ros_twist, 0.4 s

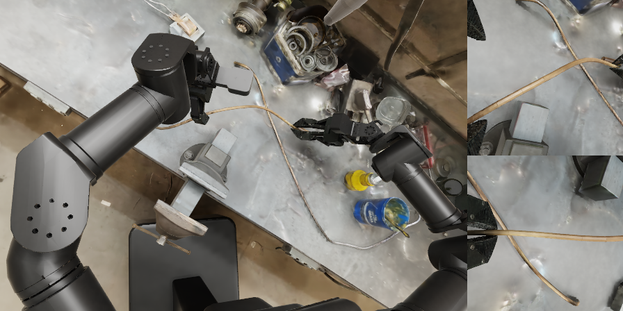R 505 -267 81, 25 51 -82, 96 -26 13, 7. L 552 35 164, -3 -43 -90, -96 27 -9, 95. Camera 311 219 905, 12 -31 -94, -4 -95 30

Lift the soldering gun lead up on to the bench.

right_twist: {linear: {x: -0.050, y: -0.095, z: -0.030}, angular: {x: -0.33, y: 0.06, z: -0.09}}
right_gripper: {position: 0.000}
left_twist: {linear: {x: 0.047, y: -0.048, z: -0.084}, angular: {x: 0.04, y: -0.06, z: -0.02}}
left_gripper: {position: 0.094}
